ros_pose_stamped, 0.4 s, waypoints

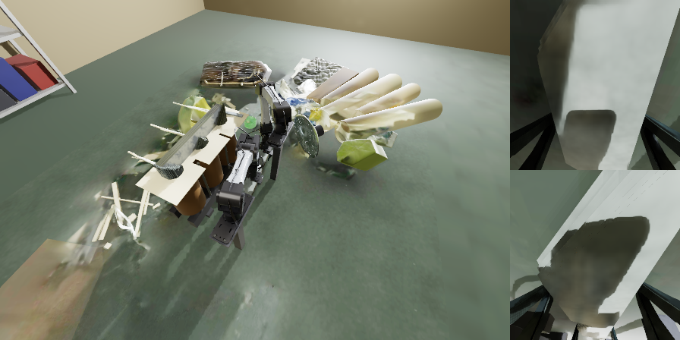R 144 -372 19, 4 26 -96, -99 -10 -7, 98. L 123 -145 17, 8 0 -100, -99 -11 -8, 98. Camera -187 459 1076, 25 -53 -81, -90 -43 0
right_pose: {position: {x: 0.1438, y: -0.3722, z: 0.0186}, orientation: {x: -0.740, y: 0.660, z: 0.072, w: 0.112}}
right_gripper: {position: 0.0981}
left_pose: {position: {x: 0.1230, y: -0.1449, z: 0.0170}, orientation: {x: -0.745, y: 0.666, z: -0.028, w: 0.026}}
left_gripper: {position: 0.0976}

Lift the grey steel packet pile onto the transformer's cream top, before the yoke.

right_pose: {position: {x: 0.1502, y: -0.3771, z: 0.0254}, orientation: {x: -0.741, y: 0.658, z: 0.060, w: 0.121}}
right_gripper: {position: 0.0585}
left_pose: {position: {x: 0.1245, y: -0.1459, z: 0.0218}, orientation: {x: -0.745, y: 0.666, z: -0.027, w: 0.026}}
left_gripper: {position: 0.0574}
